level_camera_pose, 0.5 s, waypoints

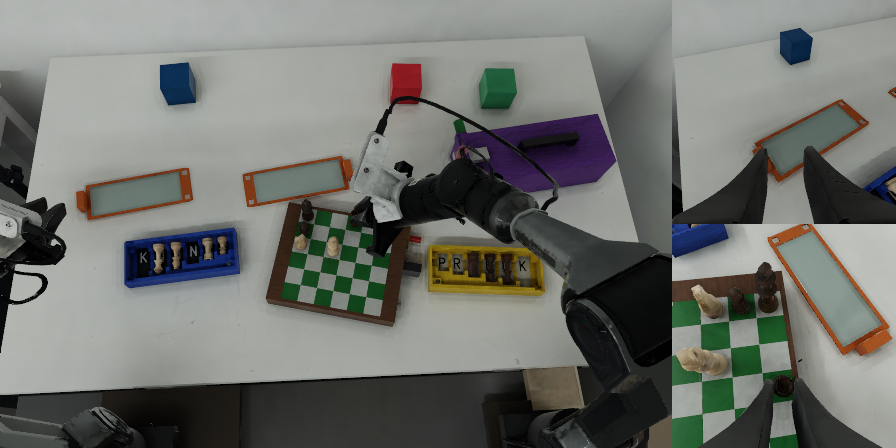R 36 784 324, -53 82 21, 34 -2 94, 12. L -414 737 314, 30 49 82, 94 0 -35, 23. Camera 853, 0 93 37, 100 0 0
R509696331447582521534498594012 L397684329530549582594500465023

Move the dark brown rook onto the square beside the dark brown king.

R504693332444581519527496596000 L397684329530549582594500465024
